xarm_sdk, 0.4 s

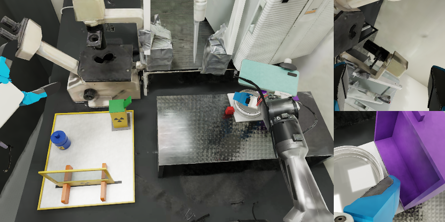R 393 -382 191, 58 -30 -76, -46 -89 -1, 96. L 453 265 382, 92 -36 -16, 32 44 84, 125. Camera -3 10 856, 50 -12 -86, -14 -99 6
right.set_servo_cartesian([392.7, -381.8, 191.3, -179.6, -40.5, -27.7])
right.set_gripper_position(554)
left.set_servo_cartesian([453.4, 264.6, 381.7, 101.0, 31.4, 74.6])
left.set_gripper_position(721)

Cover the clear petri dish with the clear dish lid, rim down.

right.set_servo_cartesian([393.3, -384.9, 188.2, -180.0, -40.2, -27.4])
right.set_gripper_position(634)
left.set_servo_cartesian([453.4, 264.6, 381.6, 100.9, 31.3, 74.6])
left.set_gripper_position(724)
